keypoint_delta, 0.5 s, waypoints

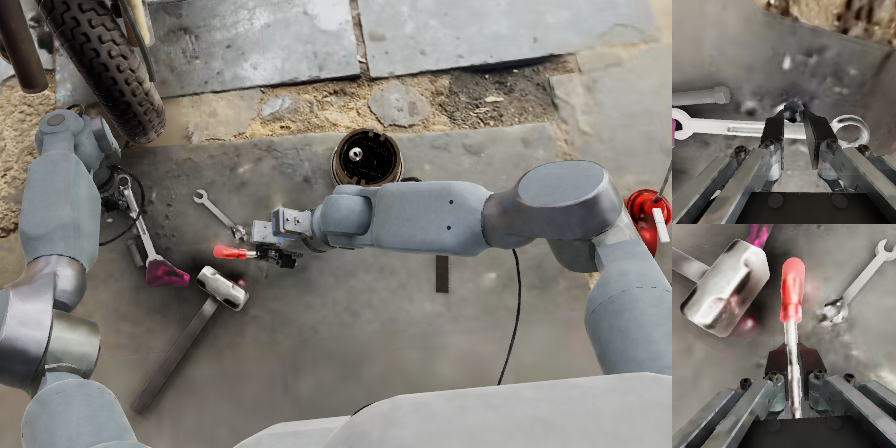R -148 1157 259, -57 82 -1, -2 1 100, 10. L -419 1156 357, -6 100 -2, -36 0 93, 16. Camera 1192, 0 96 27, 100 0 0

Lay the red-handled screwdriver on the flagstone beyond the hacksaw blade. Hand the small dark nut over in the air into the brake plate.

R500465499496498512496498492 L500462501510500487498500517
